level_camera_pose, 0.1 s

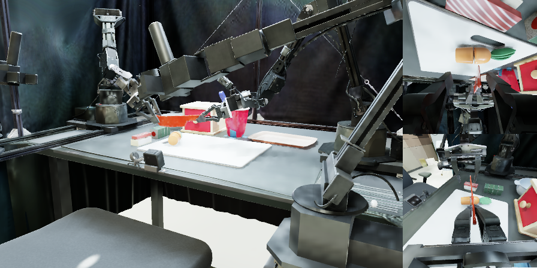R -6 195 1089, -95 30 7, 8 2 100, 4. L -144 197 1086, 73 68 -7, 8 1 100, 50. Camera 287, 0 22 98, 100 0 0
R498549522405530507508502600004 L464549521573568493508501600050

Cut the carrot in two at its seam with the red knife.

R498551521404527508509502600000 L464552523573568494508501600041
